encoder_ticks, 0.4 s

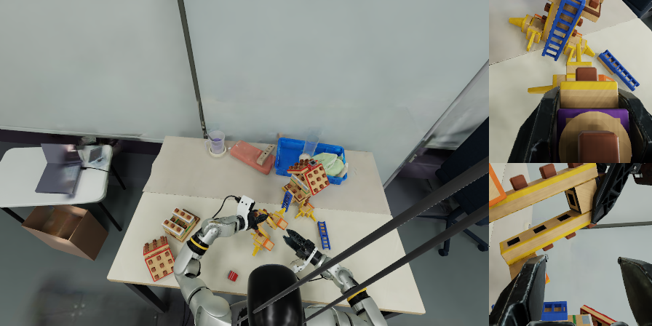R joints -1 -62 11 -18 -35 -27 -9, 283 -94 184, 65 76 5, -4 -4 100, 49. L joints -58 44 -23 -5 -102 57 18, 353 -4 204, 54 -73 -41, -64 -68 37, 31. Camera -103 78 1016, 66 -1 -75, 2 -100 3
2041,1345,2172,1847,1653,1737,1949,49,1387,2543,1785,1995,888,2692,2250,31

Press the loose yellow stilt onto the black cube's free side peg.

2040,1345,2172,1847,1653,1737,1949,49,1264,2496,1682,2094,1127,2802,2043,0
